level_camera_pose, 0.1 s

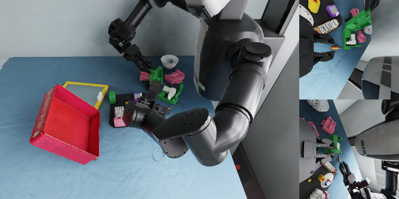R 3 567 834, 72 50 -48, -55 1 -83, 14. L 77 680 655, 46 62 64, 81 0 -59, 24. Camera 724, 0 68 73, 100 0 0
R501642458572550452445501417014 L519670414546562564581500441024

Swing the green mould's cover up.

R500642459574546451445500417000
